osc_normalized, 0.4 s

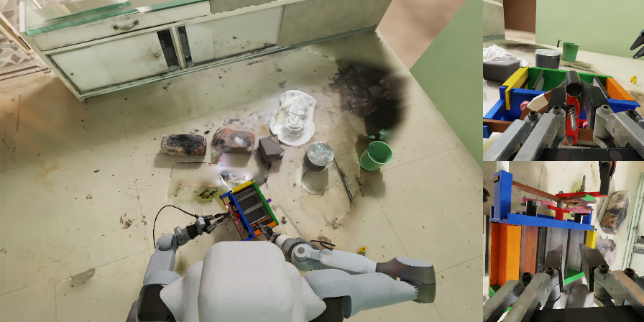R 274 -83 246, 53 53 -66, 50 43 75, 19. L 331 74 214, 46 -89 0, -88 -45 14, 16. Camera 46 15 1509, 41 -2 -91, 0 -100 2

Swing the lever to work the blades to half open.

[0.000, 0.000, 0.000, 0.000, 0.000, 0.000, 0.62, 0.059, 0.028, -0.015, -0.075, 0.155, 0.005, 1.00]
